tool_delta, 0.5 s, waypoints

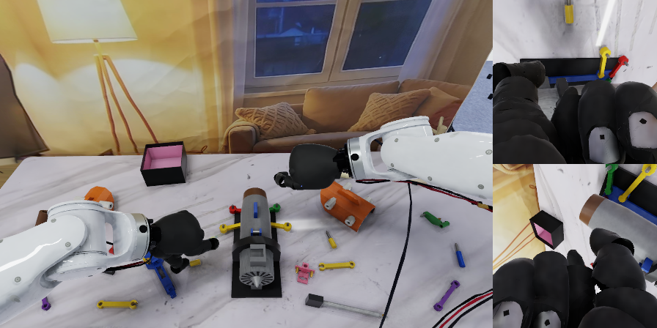R 98 480 440, -16 91 39, 89 30 -33, 23, tips -54 -114 190, -44 -146 199, -50 -116 104, -25 -109 113, -14 -106 108. L -121 559 302, 14 99 -2, 69 -9 72, 33, tips -23 117 209, -10 148 210, -23 116 122, -2 109 119, 11 106 111. Camera 703, -1 70 71, 100 2 0

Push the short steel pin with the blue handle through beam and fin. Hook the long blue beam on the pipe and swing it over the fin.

R545592470519509563503t500500500i500500500 L562430579508542521503t500500500i500500500
